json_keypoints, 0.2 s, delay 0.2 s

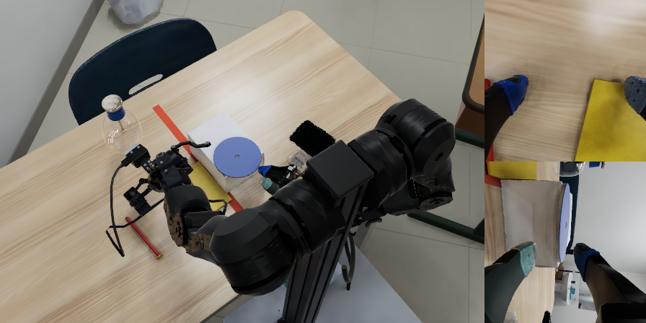R 252 -71 83, 93 35 -15, 14 5 99, 35. L 402 134 18, 37 8 -92, 18 -98 -2, 91. Camera -210 326 1150, 42 -31 -86, -59 -81 0
{"right": {"points": [140.7, -112.2, 101.0, 248.0, -71.9, 56.1, 255.6, -69.1, 110.5]}, "left": {"points": [357.5, 124.1, 128.5, 412.2, 79.6, 16.6, 391.8, 189.1, 18.5]}}

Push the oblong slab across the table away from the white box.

{"right": {"points": [140.8, -112.2, 101.1, 248.1, -72.0, 56.4, 255.7, -69.2, 110.3]}, "left": {"points": [364.8, 99.6, 127.2, 416.7, 47.0, 17.5, 414.7, 158.4, 19.7]}}
